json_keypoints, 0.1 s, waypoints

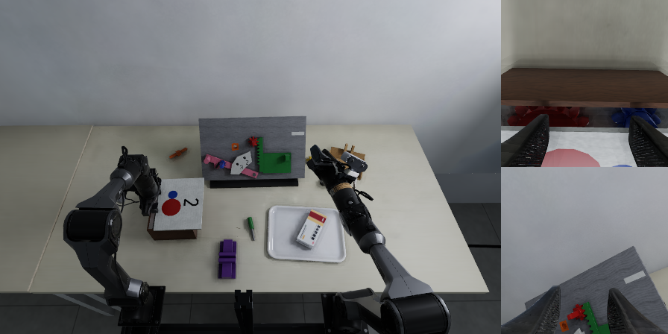R 370 -211 320, 95 28 -9, 16 -75 -65, 39. L 306 309 107, 0 0 -100, 100 7 0, 64. Camera -168 -41 1030, 56 3 -83, 4 -100 -1
{"right": {"points": [255.4, -244.9, 330.7, 365.2, -188.8, 339.3, 374.8, -232.8, 301.1]}, "left": {"points": [305.7, 308.7, 227.4, 347.8, 312.3, 107.5, 264.0, 306.1, 107.3]}}

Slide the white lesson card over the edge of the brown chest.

{"right": {"points": [299.3, -183.0, 301.9, 393.6, -103.9, 311.3, 408.1, -137.0, 266.2]}, "left": {"points": [302.9, 300.4, 225.6, 345.9, 303.0, 106.0, 262.2, 296.8, 105.2]}}
